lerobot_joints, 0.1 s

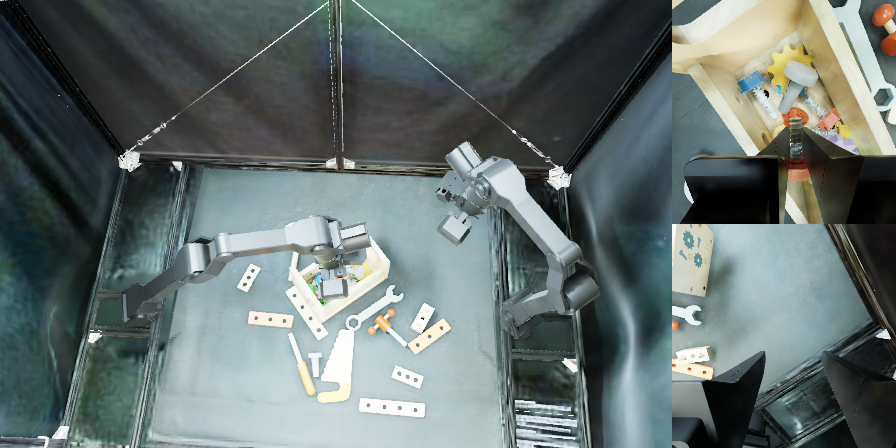R joints -61 82 82 -82 0 -19, 213 -312 192, 12 8 -99, 80 -59 5, 53. L joints 18 135 125 -72 0 7, 113 -20 76, 3 -15 -99, -99 -12 -1, 8. Camera -302 -70 1373, 38 4 -92, 4 -100 -3
{"right_j1.pos": -60.6, "right_j2.pos": 81.6, "right_j3.pos": 81.7, "right_j4.pos": -81.7, "right_j5.pos": 0.1, "right_j6.pos": -18.7, "right_grip.pos": 61, "left_j1.pos": 18.2, "left_j2.pos": 134.8, "left_j3.pos": 125.4, "left_j4.pos": -71.6, "left_j5.pos": 0.1, "left_j6.pos": 6.7, "left_grip.pos": 9}

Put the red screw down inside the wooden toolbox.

{"right_j1.pos": -60.6, "right_j2.pos": 81.6, "right_j3.pos": 81.7, "right_j4.pos": -81.7, "right_j5.pos": 0.1, "right_j6.pos": -18.7, "right_grip.pos": 61, "left_j1.pos": 18.2, "left_j2.pos": 134.3, "left_j3.pos": 122.9, "left_j4.pos": -69.4, "left_j5.pos": 0.1, "left_j6.pos": 6.6, "left_grip.pos": 2}
